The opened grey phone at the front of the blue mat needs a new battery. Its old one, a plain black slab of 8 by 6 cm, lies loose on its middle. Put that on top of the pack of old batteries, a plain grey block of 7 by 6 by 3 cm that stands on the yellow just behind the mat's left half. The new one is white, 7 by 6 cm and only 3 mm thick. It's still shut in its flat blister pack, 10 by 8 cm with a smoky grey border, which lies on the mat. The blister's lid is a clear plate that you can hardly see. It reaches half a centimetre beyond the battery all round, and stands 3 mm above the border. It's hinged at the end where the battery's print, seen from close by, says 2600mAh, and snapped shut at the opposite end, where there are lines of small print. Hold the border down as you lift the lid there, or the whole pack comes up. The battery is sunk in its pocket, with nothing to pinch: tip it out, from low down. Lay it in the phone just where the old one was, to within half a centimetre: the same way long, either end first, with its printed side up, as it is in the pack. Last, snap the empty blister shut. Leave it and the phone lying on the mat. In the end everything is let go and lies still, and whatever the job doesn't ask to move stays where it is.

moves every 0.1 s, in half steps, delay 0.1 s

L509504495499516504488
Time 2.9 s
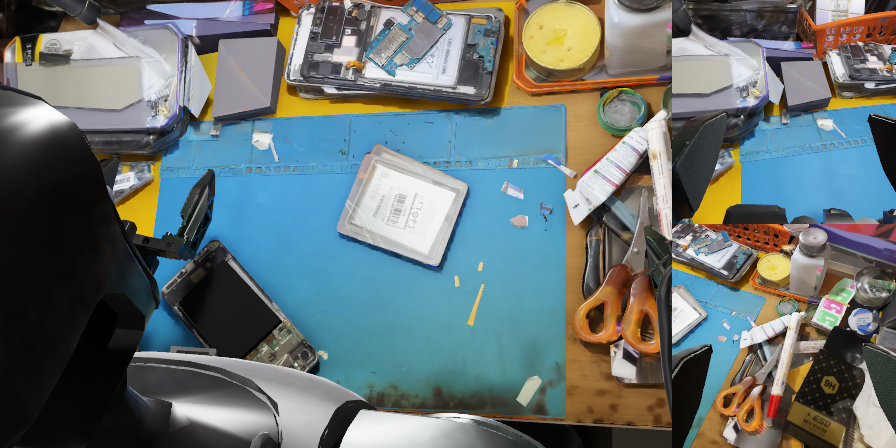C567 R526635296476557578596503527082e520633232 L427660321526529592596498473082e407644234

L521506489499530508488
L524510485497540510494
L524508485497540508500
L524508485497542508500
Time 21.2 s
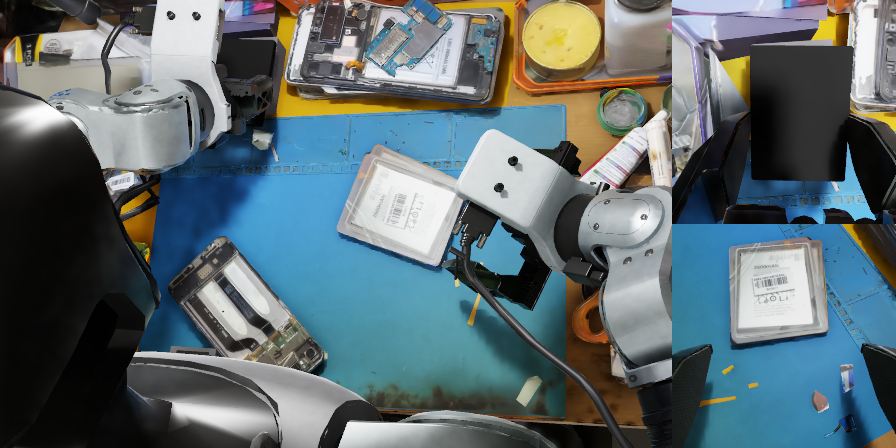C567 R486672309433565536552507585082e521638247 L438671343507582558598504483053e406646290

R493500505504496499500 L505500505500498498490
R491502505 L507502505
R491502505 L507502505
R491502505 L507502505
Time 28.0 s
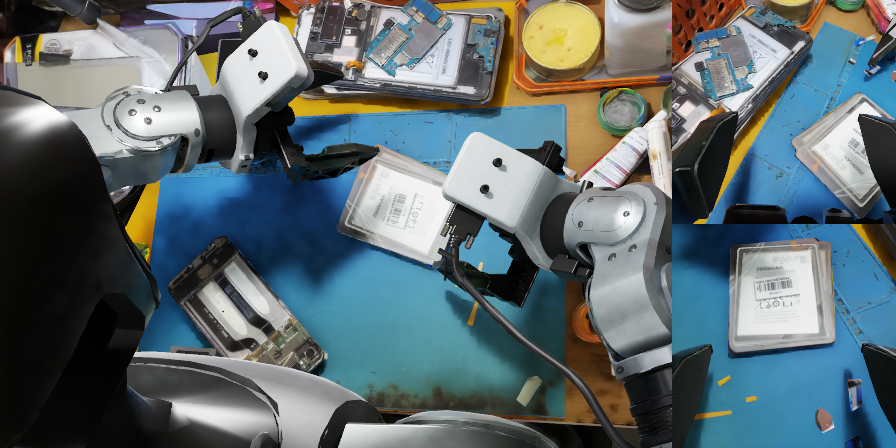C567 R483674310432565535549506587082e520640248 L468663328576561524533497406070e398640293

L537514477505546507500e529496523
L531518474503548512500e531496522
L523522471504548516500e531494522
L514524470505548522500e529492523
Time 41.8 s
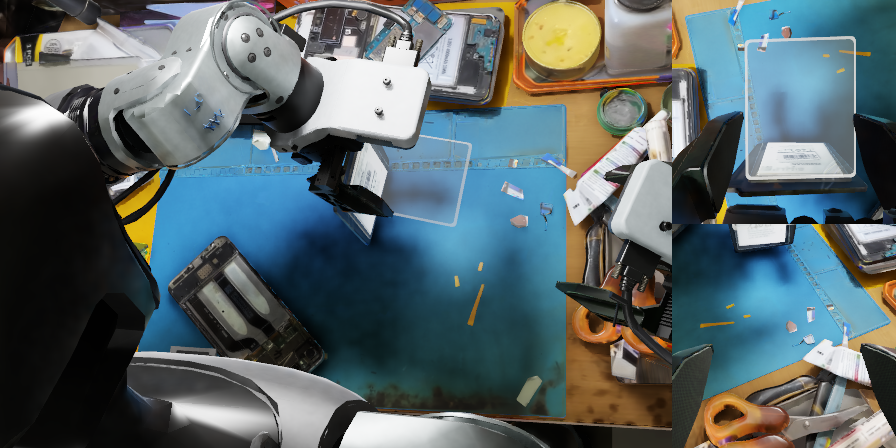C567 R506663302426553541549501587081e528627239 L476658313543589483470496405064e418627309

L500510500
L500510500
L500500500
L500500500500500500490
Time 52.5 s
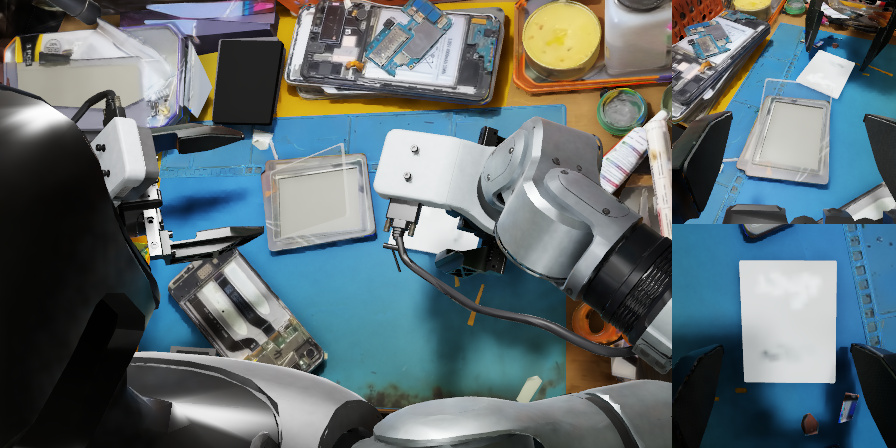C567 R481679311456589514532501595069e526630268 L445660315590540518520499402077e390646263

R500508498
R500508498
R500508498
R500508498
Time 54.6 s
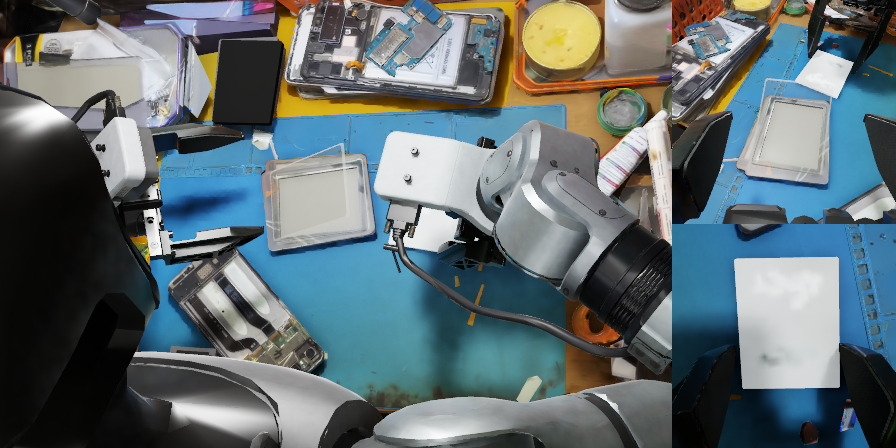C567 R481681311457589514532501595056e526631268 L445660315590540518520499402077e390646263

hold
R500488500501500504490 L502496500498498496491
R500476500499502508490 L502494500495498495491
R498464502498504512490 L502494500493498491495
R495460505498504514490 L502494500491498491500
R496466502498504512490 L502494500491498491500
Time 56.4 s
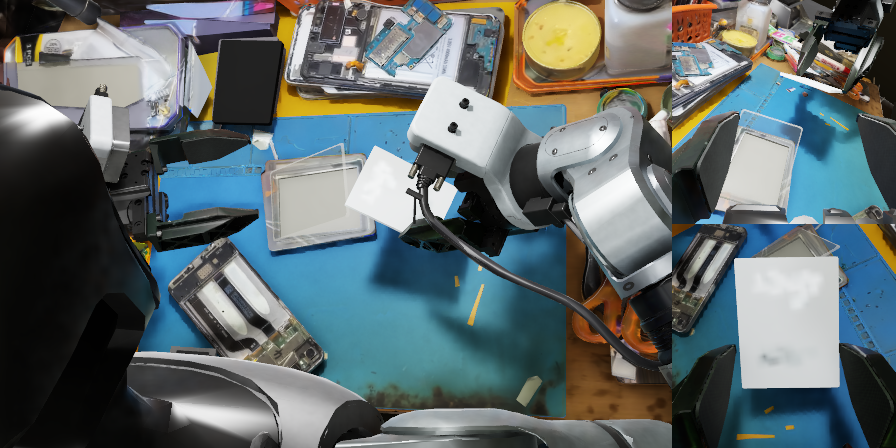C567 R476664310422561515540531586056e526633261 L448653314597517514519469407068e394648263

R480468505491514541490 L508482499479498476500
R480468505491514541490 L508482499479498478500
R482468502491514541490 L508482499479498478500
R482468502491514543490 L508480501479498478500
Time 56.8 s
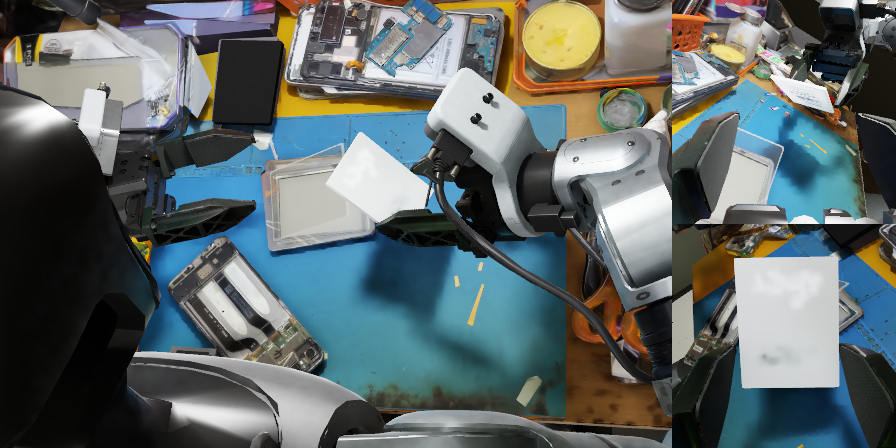C567 R473660310411542519539545580056e523637258 L449650314599506514515455412068e396650263

R482468502491512543490 L510480501479496478500
R484468502491512543490 L510480501477498479500
R484468502491514541490 L510480499477498479500
R482468500491514541490 L512478500479498476500
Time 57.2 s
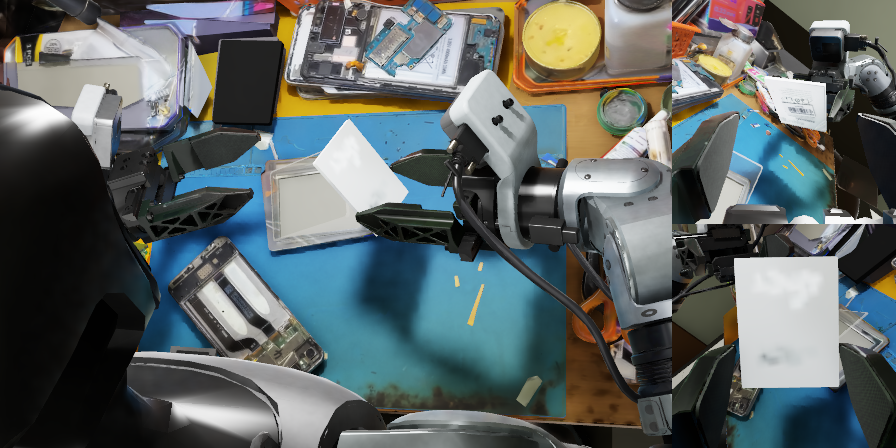C567 R470655310405520525532559574056e519641254 L450647314599495516510443418068e398651263

R482466502491514541490e463526480 L512478500479498476500
R484468502491514543490e459526481 L514480500479500478500
R484470500489512542490 L516480500479500478500
R486472498489512542490 L520480499479500478500
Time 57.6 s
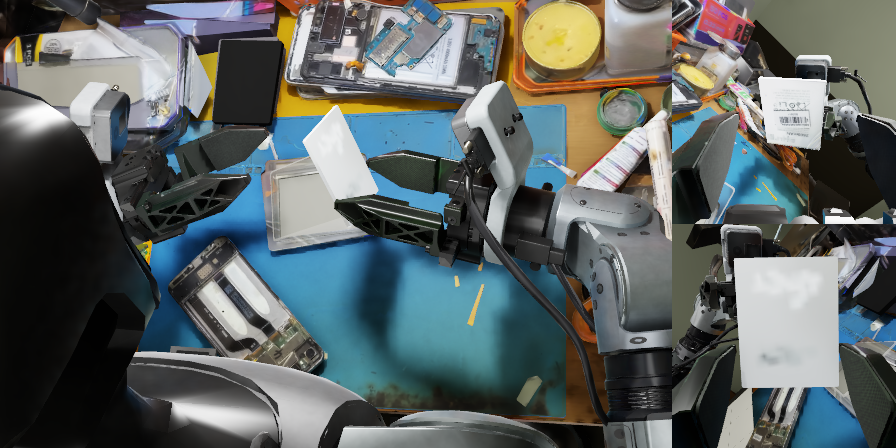C567 R467650311406498534523570568056e513645251 L452643314597483519503433426068e402653263

R483470496489512542490 L524482501479500478500
R488478498494508531490 L522488499486500486500
R490482499497504521490 L516494498491502491500
R492486499498502516490 L514498498496502497500
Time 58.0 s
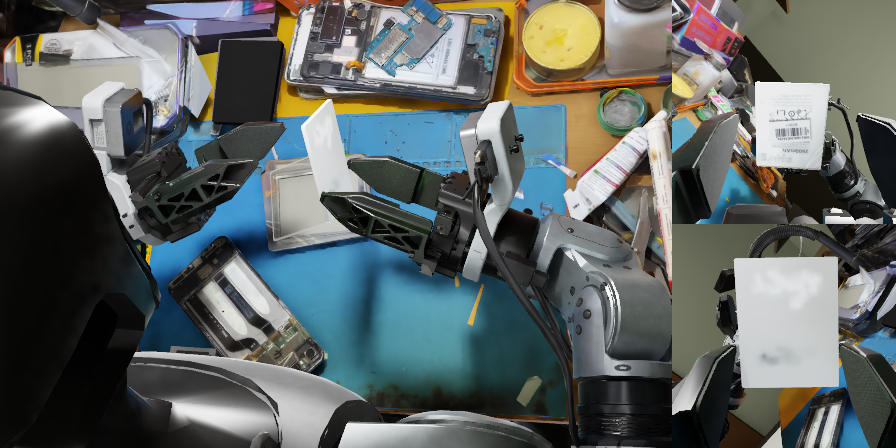C567 R465647311411482541513577563056e508648247 L455640315594475523496426433068e406654262

R492488497498502514490 L514498498
R492490497498502514490 L516498498496502497500
R492488499498502514490 L516498496495504495500
R492488499498502514490 L516496496495504495500
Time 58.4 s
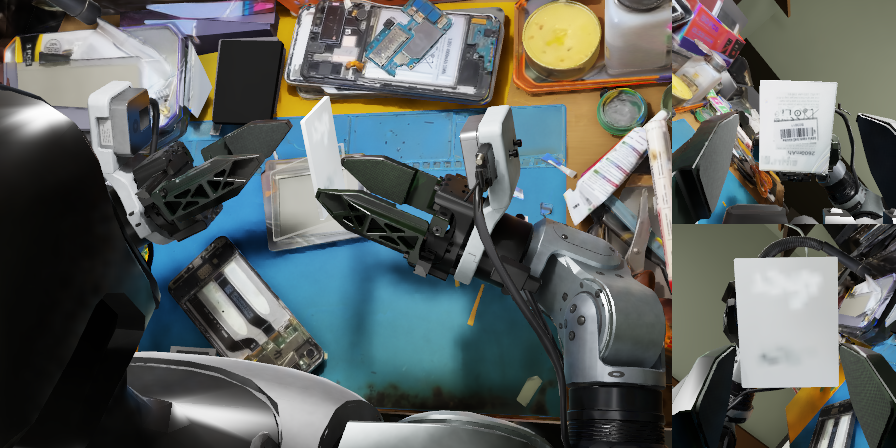C567 R465645311413476543509578561056e506648247 L456640315593474524496424435068e408655262

R492490497498502514490 L516498496498504496500
R494492497498502512490 L514498496
R494492497499500508490 L510498497
R494494497 L508498497
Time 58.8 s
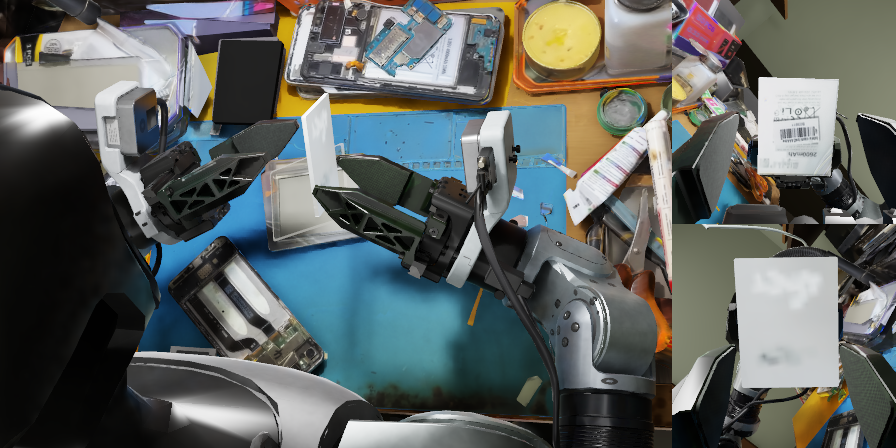C567 R464645311415473545506579560056e504649246 L457640315593473524494424435068e409655262

R494494497 L508500497
R494494497 L508498497
R494494497 L506498497
R496496497
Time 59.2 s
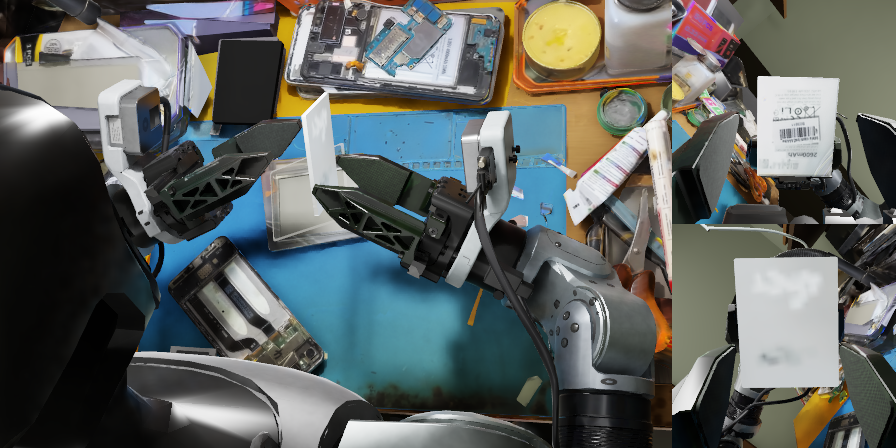C567 R464645311415472545506580560056e504649246 L458640315593473523494424435068e409655263

R496496497
hold
hold
hold
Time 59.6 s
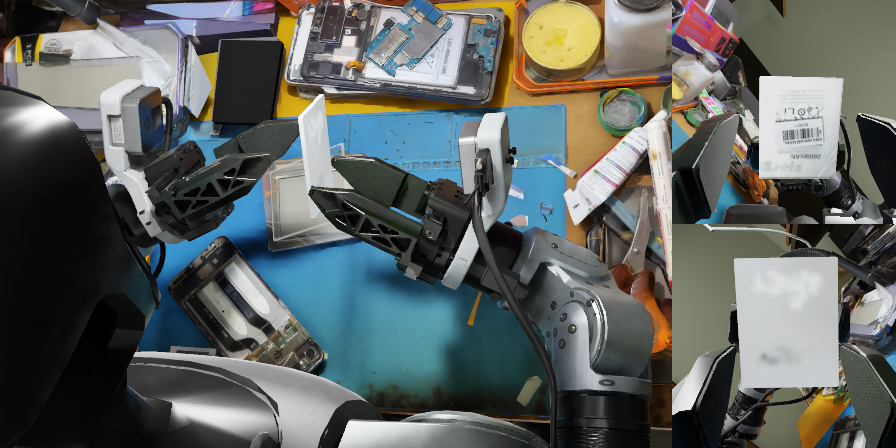C567 R464644310415471545504580560056e504649246 L458640315593473523493424436068e409655263

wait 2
L508500497500498500500
L516500496502496500500
L517498494504496501500
L514500496506496503500
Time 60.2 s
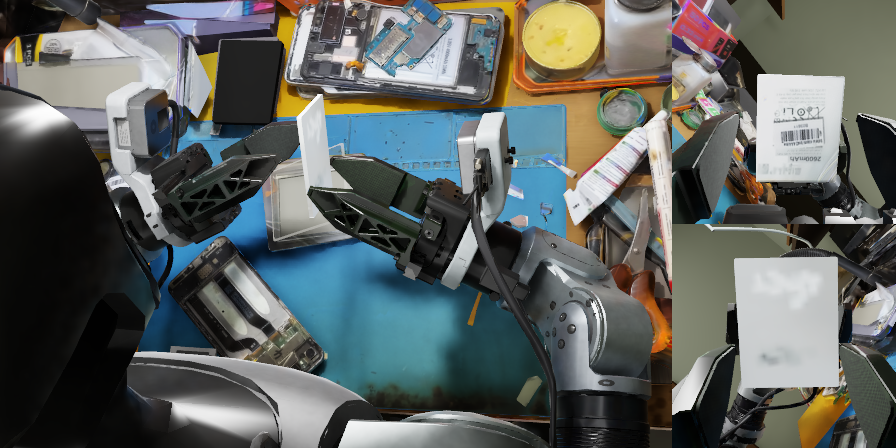C567 R463644310415471545504580560056e504649246 L460639314593472524493424436068e410655262

L514500496504498503500
L516502498
L516502498
L510502499
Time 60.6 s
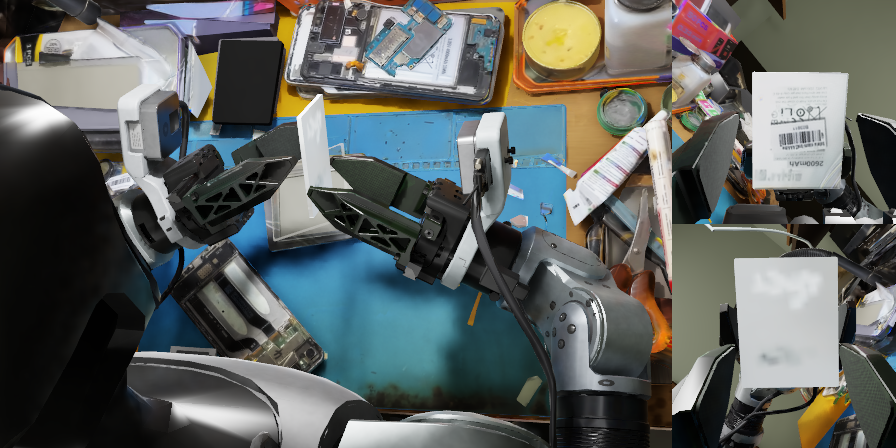C567 R463644310415471545504580560056e504649246 L462639314593472524494425435068e412655261

L506500499
hold
L500500500502498502476
L500500500502498502476
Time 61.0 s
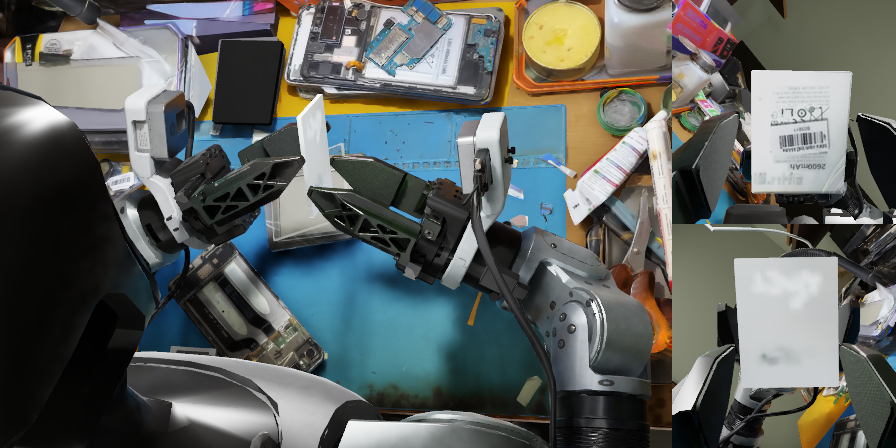C567 R463644310415471545504580560056e504649246 L463639314593472524495425434063e413655261

L500502500502498502487
L500502500500500502489
L500500500500500500489
L500500500500500500489
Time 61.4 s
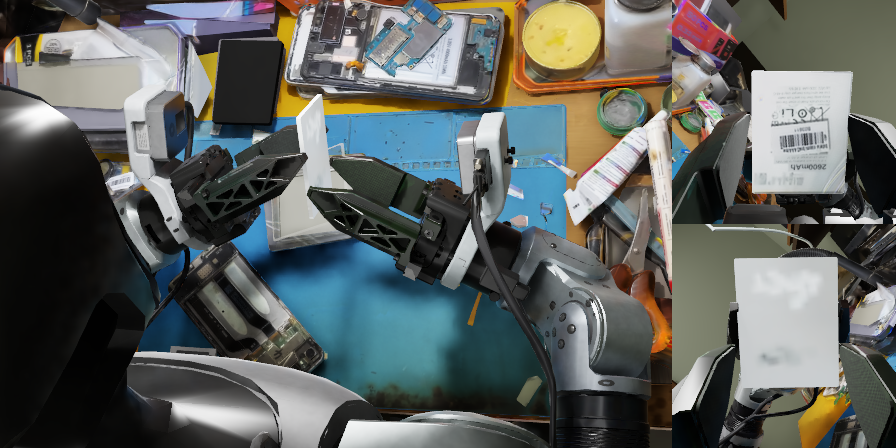C567 R463644310415471544504579561056e504649246 L463639314593472525495425434055e413655261

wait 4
R502502502500500500515
R502502502500500500515
R502500500500500500510
hold
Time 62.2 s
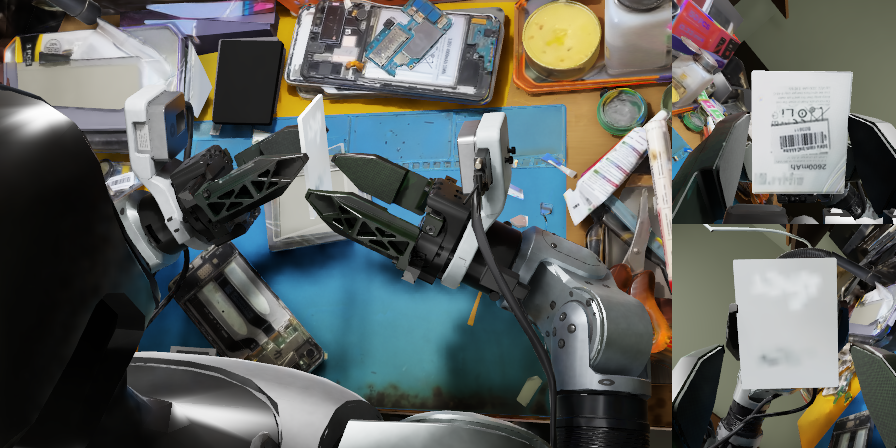C567 R464644311415471545504580560069e504649246 L463640314593473525496425434055e412655261

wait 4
R512500498503498494500 L495504495505502509490
R524500497504496487500 L493510491508504519490
R530500496506494485500 L490514485511504527490
R520498499505496491500 L493510491508502519490
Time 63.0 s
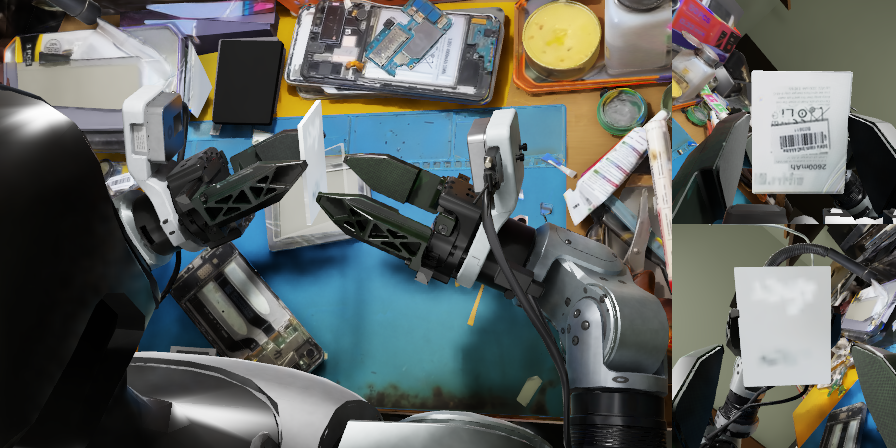C567 R466644310413475543507578562069e507648246 L463640313595478522499427432055e410655261

R520500501506494487500 L489514489511502525490
R526504501508494481500 L484518488514504532490
R524508501506496483500 L485516490512502529490
R521510503506496483500 L485516490512502529490
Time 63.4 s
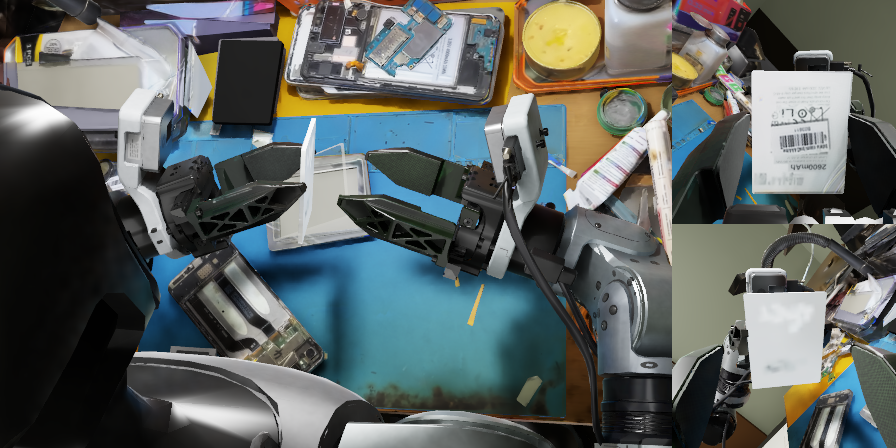C567 R470644309409480537511575566069e511646248 L461642310598492518508432427055e406654262

R521510507509494479500 L482520488514502534490
R517508508508496483500 L485518492511502527490
R517510508508496483500 L485518490512502529490
R517512510507494479500 L480522488514502534490
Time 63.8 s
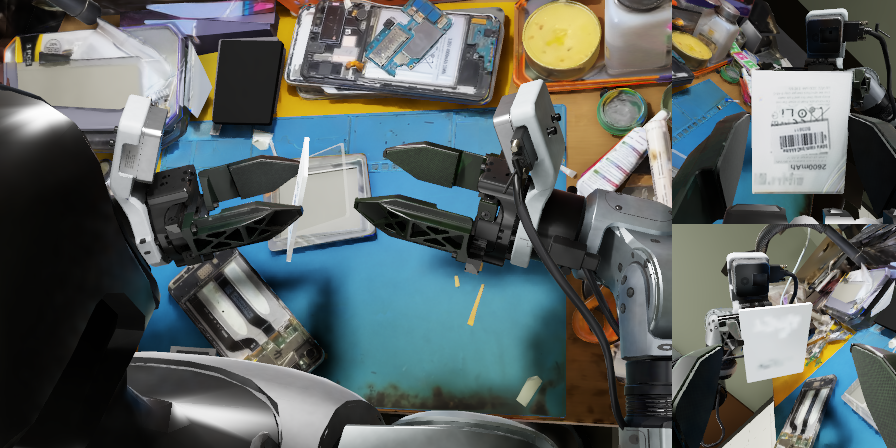C567 R472645309406488533515570569069e515644250 L459645308599506515516439422055e402653262

R513510508506496481500 L483518492512502529490
R511512507506496481500 L483518492512502529490
R513514506509494479500 L481520490514504532490
R511510507508494483500 L483516494513502527490
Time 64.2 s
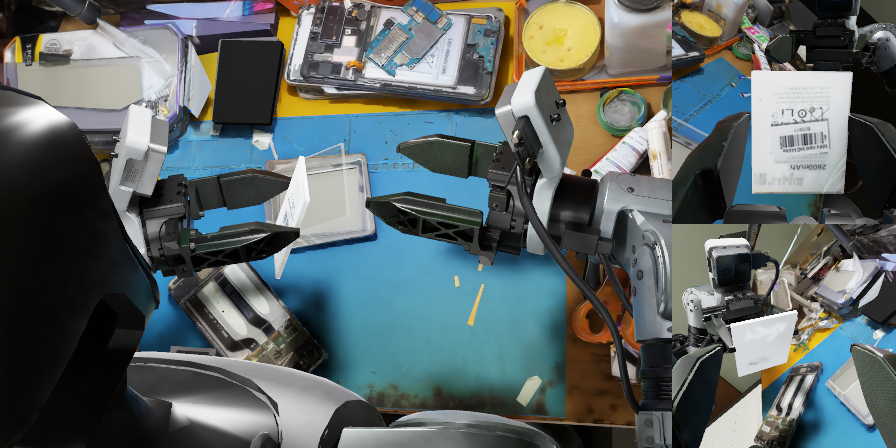C567 R474646310404497529519566573069e517642252 L457648305597522513523448418055e398651263

R511512509508496483500 L483516494515504526490e463476507
R511514511509494479500 L479522493516506532490e457470511
R511512511508496481500 L485514490513508525490
R511512511508496481500 L489512489513508523490
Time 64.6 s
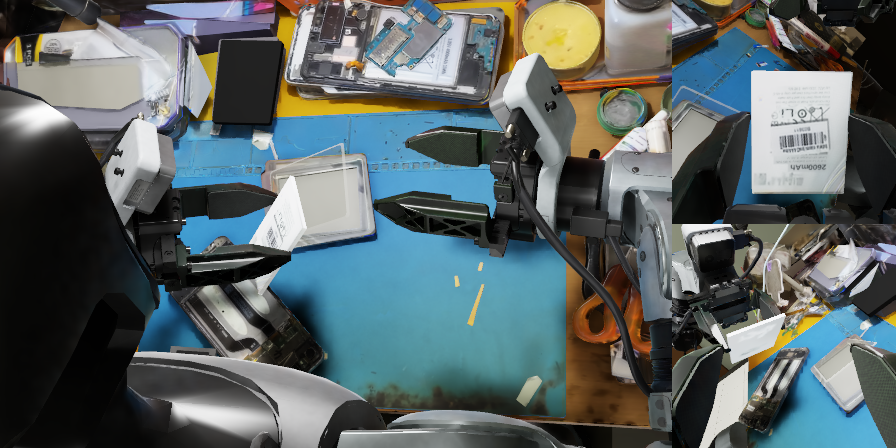C567 R475648311403506524523559577069e520641255 L454651303591539511528460413055e391647265

R511512511507494479500e520480514 L483518490515512526490
R511510511508496481500e520480514 L483518492513510525490e468470514
R509512509508496483500 L483520494513512525490e466466516
R507510511510496481500 L485520494515516524490
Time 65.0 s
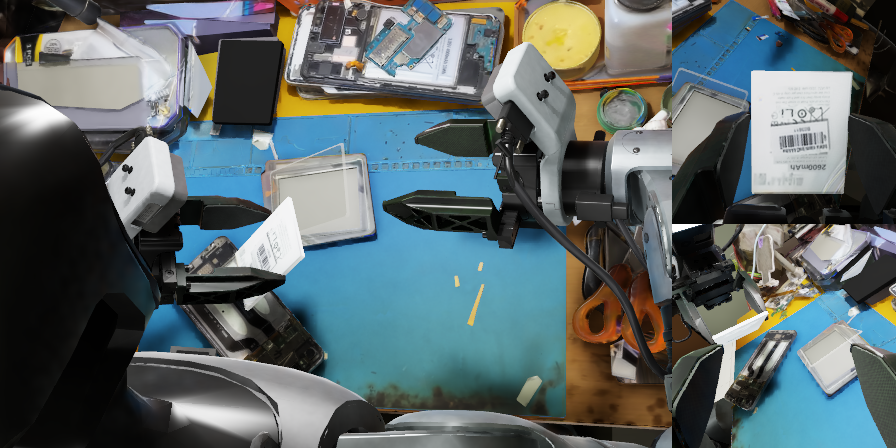C567 R476650311403515520525554580069e523638257 L452654300586551508526470408055e387643267

R510510513510496481500 L487516496512514519490
R510512513510496481500 L485518496515516520490
R508512513511494478500 L483520496517522522490
R509510511508496481500 L484516498514518518490
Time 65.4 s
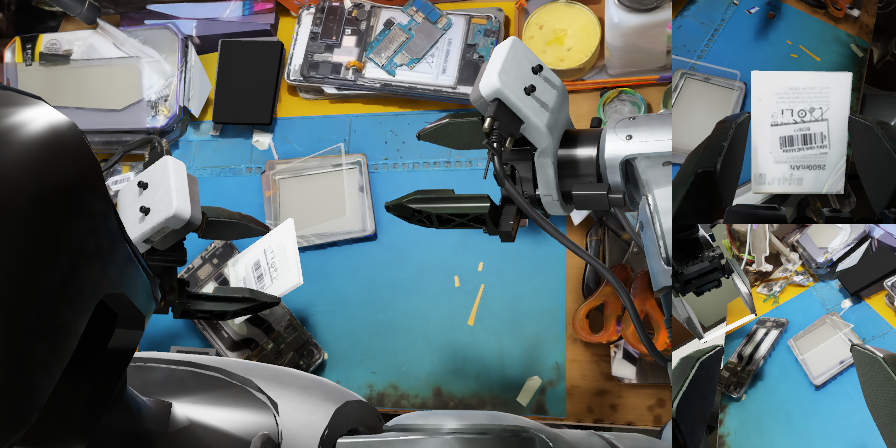C567 R476651312404524517527547584069e524636259 L451657297579561501518479404055e383638271

R509512511509496479500e514480512 L486520498512520517490e480462521
R507512511511494476500e514478514 L483522496514526518490e481458527
R505506511510496483500 L486518502512520515490
R503506512510496483460 L488518500510522513490
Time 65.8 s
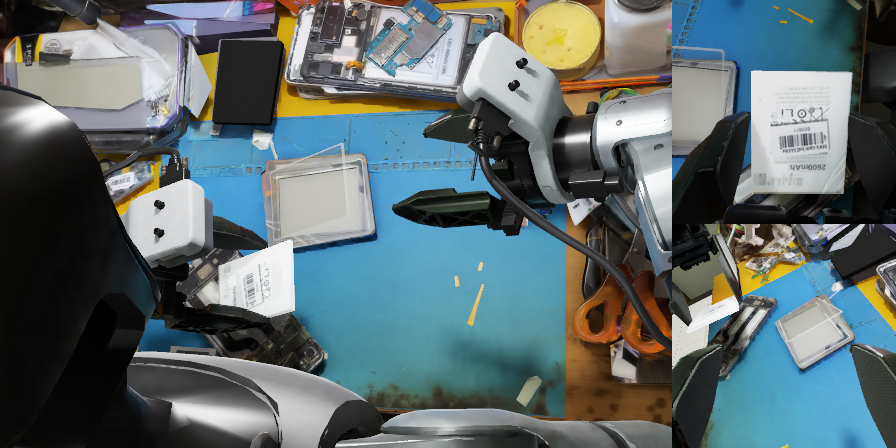C567 R477653313407535513528541587069e526633261 L448661294572569494504486401055e380632275

R506510513513494478460 L484522500512528517490
R504512516515492472464 L480528501515536520490
R504514516515494472483 L482528498512536519490
R506510513511496478494 L484522500510524513490
